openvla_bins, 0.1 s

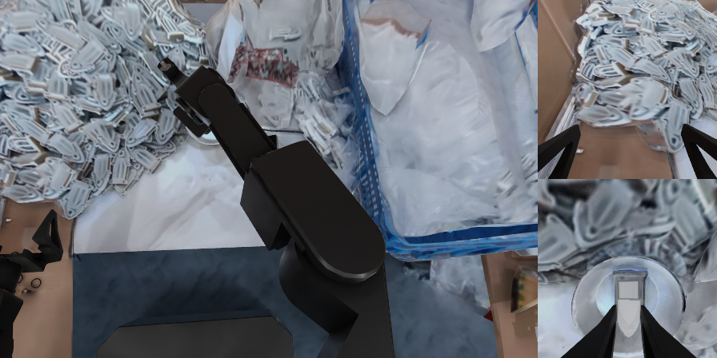R -122 -130 679, -10 2 99, 70 -71 9, 23. L -442 70 594, -7 -81 59, 100 -4 8, 99. Camera 685, 5 -27 -96

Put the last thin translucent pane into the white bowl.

129 128 129 128 128 129 49 128 128 128 128 128 128 254
